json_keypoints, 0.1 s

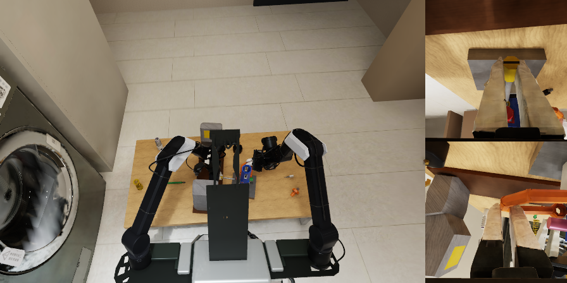R 394 -127 362, 27 56 -78, -96 18 -20, 8. L 334 25 340, -2 -26 -97, 98 -18 3, 13. Camera -189 39 1439, 56 1 -83, -3 -100 -3
{"right": {"points": [362.3, -194.3, 455.7, 407.9, -129.1, 364.8, 380.8, -124.1, 359.1]}, "left": {"points": [336.0, 55.6, 456.3, 350.0, 21.9, 340.7, 317.1, 27.9, 339.9]}}

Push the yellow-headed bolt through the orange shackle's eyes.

{"right": {"points": [356.9, -191.7, 451.8, 392.9, -123.2, 359.4, 373.4, -120.1, 356.3]}, "left": {"points": [334.5, 57.0, 458.5, 341.4, 24.5, 342.7, 321.7, 27.9, 342.3]}}
